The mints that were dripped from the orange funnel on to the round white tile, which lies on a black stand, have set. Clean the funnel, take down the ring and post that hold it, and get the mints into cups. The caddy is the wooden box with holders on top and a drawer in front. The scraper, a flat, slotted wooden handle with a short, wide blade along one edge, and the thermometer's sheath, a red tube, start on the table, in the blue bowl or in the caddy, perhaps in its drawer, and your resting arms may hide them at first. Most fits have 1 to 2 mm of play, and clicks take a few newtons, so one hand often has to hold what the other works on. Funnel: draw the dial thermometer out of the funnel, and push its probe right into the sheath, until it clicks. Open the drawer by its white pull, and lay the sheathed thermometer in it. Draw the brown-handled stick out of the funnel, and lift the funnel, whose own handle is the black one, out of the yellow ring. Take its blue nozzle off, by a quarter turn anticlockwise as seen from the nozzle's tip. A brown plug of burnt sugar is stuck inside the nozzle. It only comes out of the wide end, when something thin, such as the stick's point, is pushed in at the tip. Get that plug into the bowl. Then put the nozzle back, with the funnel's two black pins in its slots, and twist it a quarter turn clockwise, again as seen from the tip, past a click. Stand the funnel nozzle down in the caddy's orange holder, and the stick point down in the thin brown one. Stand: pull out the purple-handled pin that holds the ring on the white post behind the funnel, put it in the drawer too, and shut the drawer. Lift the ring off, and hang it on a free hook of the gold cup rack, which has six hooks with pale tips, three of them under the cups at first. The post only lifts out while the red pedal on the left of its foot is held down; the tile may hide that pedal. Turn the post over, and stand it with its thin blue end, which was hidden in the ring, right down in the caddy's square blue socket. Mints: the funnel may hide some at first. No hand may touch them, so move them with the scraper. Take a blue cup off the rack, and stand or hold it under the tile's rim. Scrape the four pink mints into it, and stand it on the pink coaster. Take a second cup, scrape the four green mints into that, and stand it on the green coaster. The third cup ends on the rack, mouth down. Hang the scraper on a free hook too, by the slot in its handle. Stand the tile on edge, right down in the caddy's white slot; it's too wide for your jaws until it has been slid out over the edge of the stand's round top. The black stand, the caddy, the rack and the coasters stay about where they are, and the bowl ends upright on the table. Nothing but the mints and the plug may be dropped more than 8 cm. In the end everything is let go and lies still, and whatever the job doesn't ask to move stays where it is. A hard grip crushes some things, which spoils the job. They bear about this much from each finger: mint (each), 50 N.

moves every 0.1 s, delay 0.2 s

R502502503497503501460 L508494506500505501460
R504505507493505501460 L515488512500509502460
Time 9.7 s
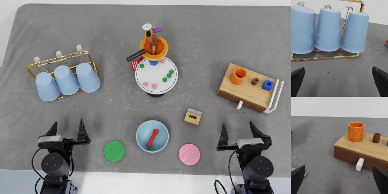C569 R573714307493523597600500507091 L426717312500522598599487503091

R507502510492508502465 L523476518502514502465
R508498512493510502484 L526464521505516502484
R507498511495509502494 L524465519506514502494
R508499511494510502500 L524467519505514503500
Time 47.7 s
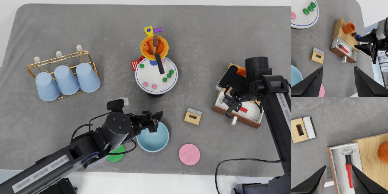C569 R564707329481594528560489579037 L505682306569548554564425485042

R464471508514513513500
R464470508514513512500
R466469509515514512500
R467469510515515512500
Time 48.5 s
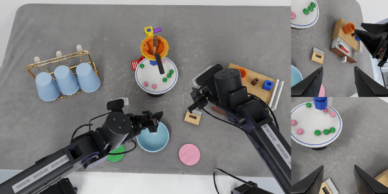C569 R535686331468570564582487555041 L505682306569548554564425485042

R482482509512511509500
R482484509512511509500
R478485508512512510500
R480487507510510509500
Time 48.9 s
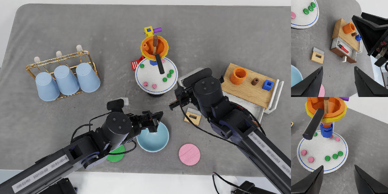C569 R525679333470556577590490543041 L505682306569548554564425485042

R484489507509509508500
R487491506509509507500
R487493506508508506500
R489493505507507506500
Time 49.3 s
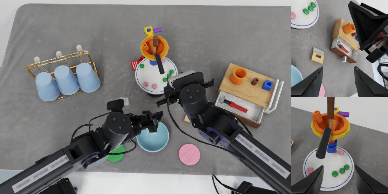C569 R517676334473544585594494533041 L505682306569548554564425485042

R493493505506507505500
R494494504505506505500
R495495504505505504500
R495496504505505504500
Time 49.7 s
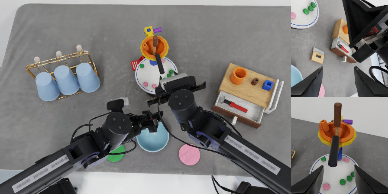C569 R512674335475538589596497529041 L505682306569548554564425485042

R494496504505505504500
R495496503504505503500
R499497503503504502500
R502497503502503502500
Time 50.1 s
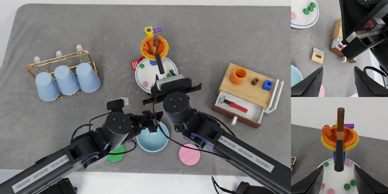C569 R509674335476533591597499526041 L505682306569548554564425485042

R502496503502503502500
R502497502502503502500
R502497502502503501500
R501499502
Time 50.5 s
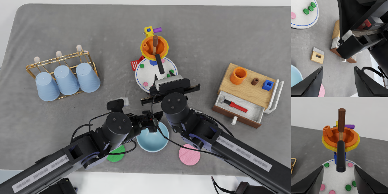C569 R508674335477532592597499524041 L505682306569548554564425485042

hold
hold
hold
hold
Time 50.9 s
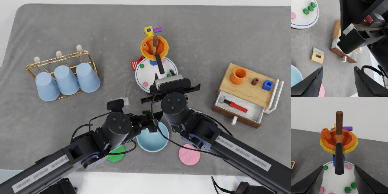C569 R509673336479531593597500523041 L505682306569548554564425485042

hold
R498504510
R495507520500499500500
R493508527
R491506528
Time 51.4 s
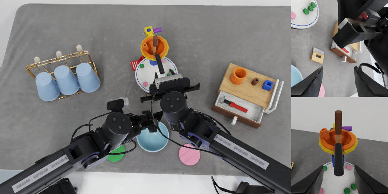C569 R509675338480531593598500522041 L505682306569548554564425485042

R492504524
R493503520
R495499511
R497498505
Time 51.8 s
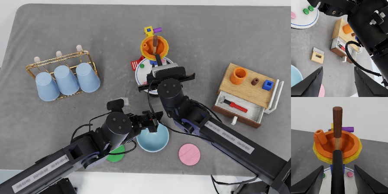C569 R507678348479531593598500522041 L505682306569548554564425485042

R498497501500498501460
R499498501500498501460
R499498501500499500473
R499498501500499500486
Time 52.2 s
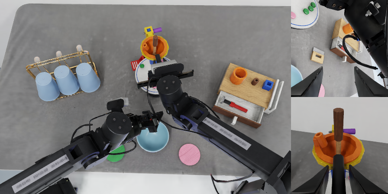C569 R506679350478531592597500523021 L505682306569548554564425485042

R500498500500499500486
R500498500500500500486
R500488500
R500477500
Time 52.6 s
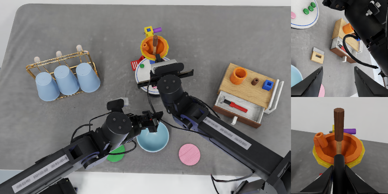C569 R506679350478532592597500523015 L505682306569548554564425485042

R500463500
R501456499
R501451498
R502450497
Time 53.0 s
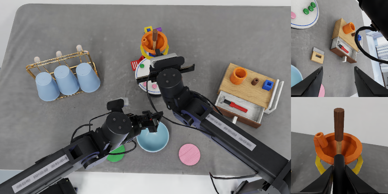C569 R505669351478532592597500523015 L505682306569548554564425485042

R501459498
R501470499
R501487499
R501496499
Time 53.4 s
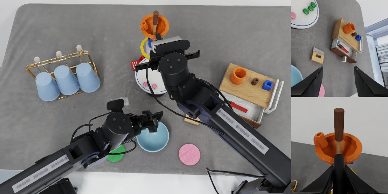C569 R506650350477530592597501524015 L505682306569548554564425485042

hold
hold
R500497500
R500497500
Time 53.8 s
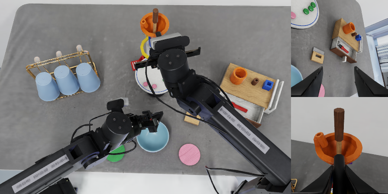C569 R506649350478533592597500524015 L505682306569548554564425485042

R501497500
R501497500
R500498501
R500498500
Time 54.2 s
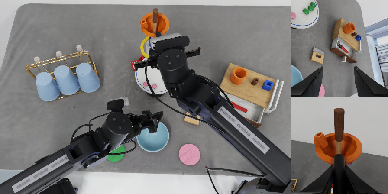C569 R506649350478532592597500523015 L505682306569548554564425485042

hold
hold
hold
L499500501504501501516
L499500503509501502516
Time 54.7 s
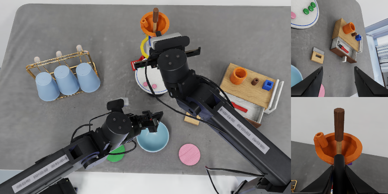C569 R506648350478532592597500523015 L505682306569548554564425485042

L499500506515501503509
L499499508519500504500
R500496489498502500490 L499498508521500504500
R500492477496504501490 L499497509523501504500
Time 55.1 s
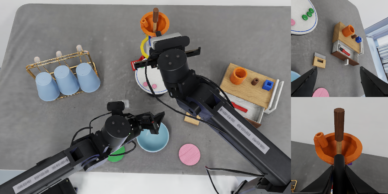C569 R506648350478532592597500523015 L504684307569543558566429475057

R502496466495506501490 L500496508521501503500
R505501462494508500490 L500495507519501503500
R507503468495508499490 L500495505516500502500
R508506473496507499490 L500497505516500502500
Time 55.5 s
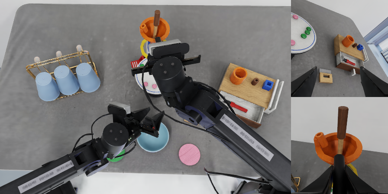C569 R505645341482534592598502519015 L504684310568530566568441457057

R509507476497507499490 L499497506517501502500
R510510474498507498490 L500498507518501503500
R511514472499507498490 L500499507518501504500
R512518471500507498490 L500499506517501503500
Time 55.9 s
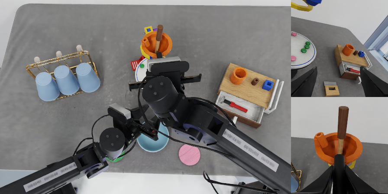C569 R506646330488537592599503512015 L504684312569518571569453445057

R512518473501507498490 L500498505515501503500
R512517478501507498490 L501497503513501502500
R511514483501506498490 L501498502510501502500
R511512488502505498490 L501500503510501502500
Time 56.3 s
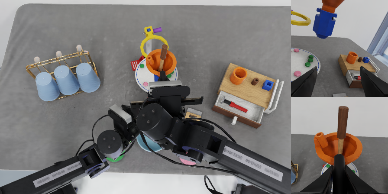C569 R507651319494537593600502506015 L503684314568506573570468437057

R510510490502504498490 L501501503510501502500
R509509492502504498490 L501501502509501502500
R508507494502503498490 L501500501508502501500
R509507495501503497490 L502501501507502501500
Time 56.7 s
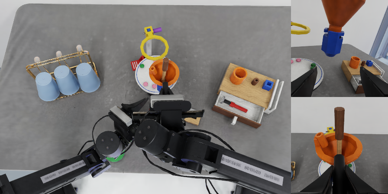C569 R509655314497536593600502502015 L503684316569498573571478433057

R508504496501503497490 L502501501504501501500
R507503498501503497490 L501501502509501502500
R506502500501502497490 L500503505515501504500
R506502500501502497490 L501502504516502504500
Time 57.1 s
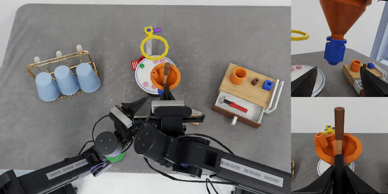C569 R510657312498535594600502501015 L503683316569492572570484430057

R506502500501502497490 L501498502514502502500
R506501500501502497490 L501498500508502501500
R504501500 L501500499503501501500
R503501500 L502502499
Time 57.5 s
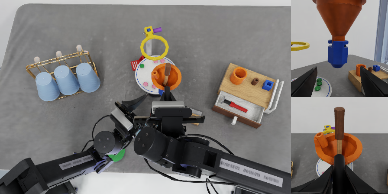C569 R510657312499535594600501500015 L503684318571483569570499428057

L502503499
L501503499
L501503500
L501503500
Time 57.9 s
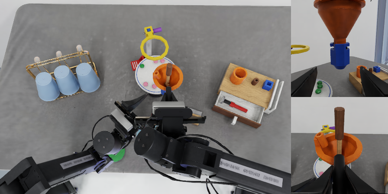C569 R511658312501534594600500499015 L503683318571481568569501428057

L501503500
L501502500
hold
hold
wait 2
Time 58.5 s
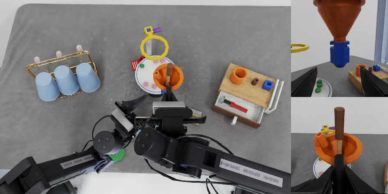C569 R511658312501534594600500499015 L503684318571482568569501428057

L508498507
L515496513499500499500
L512496510
L509496509
L510495511
L510495512
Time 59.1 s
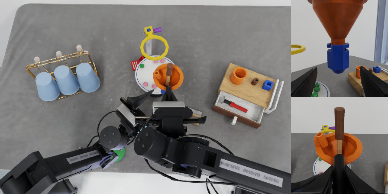C569 R511658312501534594600500499015 L508683321571483568569500428057

L508497510
L505498506499499500500
L504498505
L505497506
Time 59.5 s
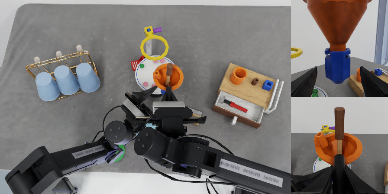C569 R511658312501534594600500499015 L511682325571483568569500428057

L505497507
L505498507
L504498506
L502498504
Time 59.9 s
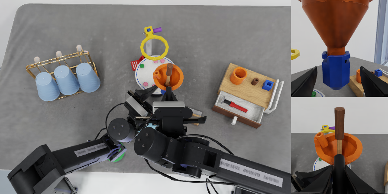C569 R511658312501534594600500499015 L514682327571483568569500428057

L500498503
L500499502500500499460
L500499502500500499460
L499498502500499499460
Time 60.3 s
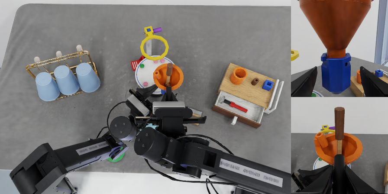C569 R511658312501534594600500499015 L515682327571484568569500428051

L499497501501499499467
L499497501501499499467
L500497500501500499467
L500498500
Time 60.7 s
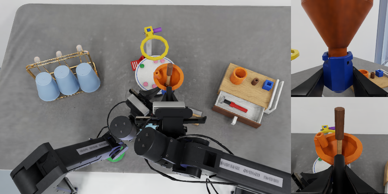C569 R511657312501534594600499499015 L515682328571484568569499428034

L500498500
L500498500
hold
hold
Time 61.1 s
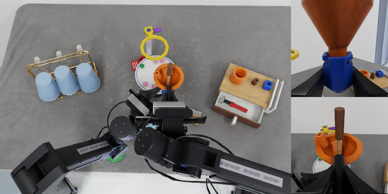C569 R511657312501534594600500499015 L515682328571483568569499428034

R501500500500495500490 L500498500500505500490
R503501500500490500490 L500498499500509500490
R504500501499484500490 L500499499500514500490
R505500502499481499490 L500499498500518500490
R504500502500479498490 L500498497500520499490
R505500502501479498490 L501499497499520499490
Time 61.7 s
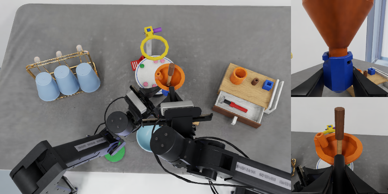C569 R514657312488534593599502512015 L515682328580483558559501419034

R505500503501479498490 L500499497499520499490
R504500503501479498490 L500498497499520499490
R504500503501479498490 L500498497499521499490
R504501503501478498490 L500499497499521499490
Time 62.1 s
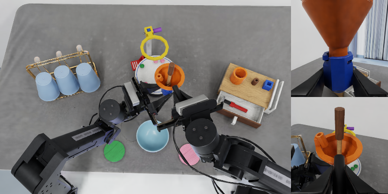C569 R517657313465534587593503536015 L515682327592483536536501407034

R503501503501478498490 L500499496500521499490
R502501503501478498490 L499499496499520499490
R501501502501480499490 L499499496499517500490
R500501501501483499490 L499499495499515500490
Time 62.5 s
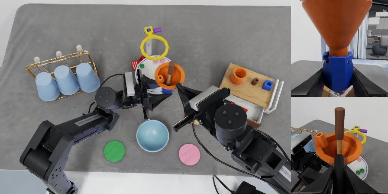C569 R520657315445534576581502558015 L516682326598482510511500401034

R499501499501490499490 L499499497500509500490
R497502498501495499490 L500500497500504500490
R498497498 L500503498
R498493499 L501505499
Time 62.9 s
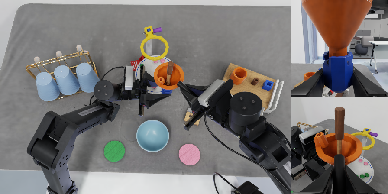C569 R521657315434534567571501570015 L516681326598482495495500400034

R498492499 L501507500
R498492499 L500508500
R498490499 L500509500497500501490
R498488499 L500510501497500501490
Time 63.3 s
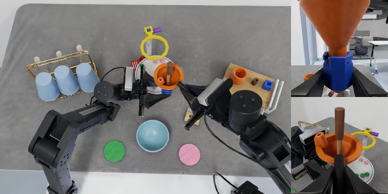C569 R521656315434536566571501571015 L516681325598480494495502400034

R499487500 L500512501496500502490
R498488500 L500511501497500502490
R497493499 L500509501497500502490
R497495498501497501490 L500508501497500501490
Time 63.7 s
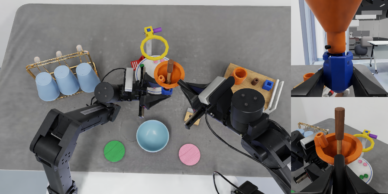C569 R521654315434535567571501570015 L516683325598480494494502400034

R497496498501497501490 L500507501497500501490
R497495498501497501490 L500506501497500501490
R496495498501497501490 L500506501497500502490
R496495498501497502490 L500506501497500502490
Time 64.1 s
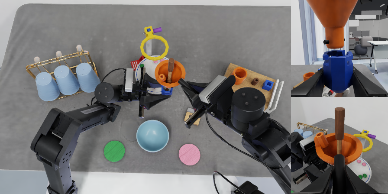C569 R522653316435536567572500570015 L516683325598480494494502400034

R497496498 L500505501
R498497499 L500502500
R499498499
hold
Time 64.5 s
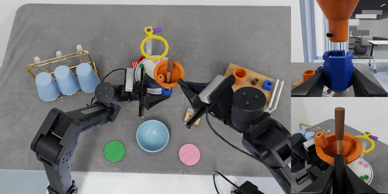C569 R521653315433535566570501571015 L516685325598481494494500400034

hold
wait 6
R497501513 L497500494501497502490
R494502525501499500490 L495500488501495504490
R492502534502498500490 L495498489502494505490
